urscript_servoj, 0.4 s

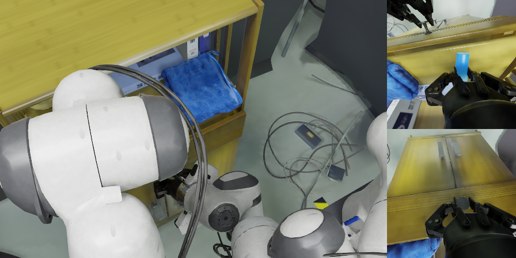R joints -68 -73 137 -135 17 203 83, 390 86 59, 73 10 -68, 0 99 14, 42. L joints -25 19 12 -151 9 194 -15, 507 184 189, 41 -6 -91, 16 99 1, 34. Camera -83 256 1197, 44 -24 -87, -48 -88 0
servoj([-1.1880, -1.2766, 2.3932, -2.3562, 0.3052, 3.5465, 1.4541]) # right
rq_move(131) # right
servoj([-0.4341, 0.3260, 0.2061, -2.6268, 0.1544, 3.3806, -0.2619]) # left
rq_move(155) # left

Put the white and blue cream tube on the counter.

servoj([-1.2731, -1.3170, 2.3719, -2.2775, 0.2706, 3.5435, 1.4365]) # right
rq_move(248) # right
servoj([-0.4006, 0.4100, 0.1814, -2.5970, 0.1683, 3.4612, -0.2664]) # left
rq_move(255) # left
